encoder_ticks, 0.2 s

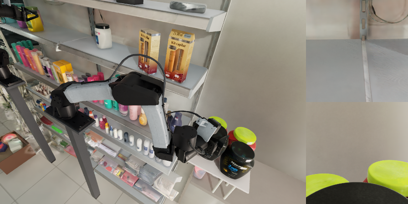R joints -78 160 88 79 -52 4, 253 -786 173, 90 -43 8, -43 -90 3, 84. L joints 37 33 32 -13 37 8, 256 320 427, 98 0 -18, 0 -100 0, 98. Camera -242 -742 600, 71 36 -60, 50 -86 8
1165,3866,3049,2953,1456,2097,84,2472,2418,2414,1904,2466,2137,98

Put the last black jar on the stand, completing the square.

1166,3875,3042,2950,1468,2102,69,2472,2418,2414,1904,2466,2137,98
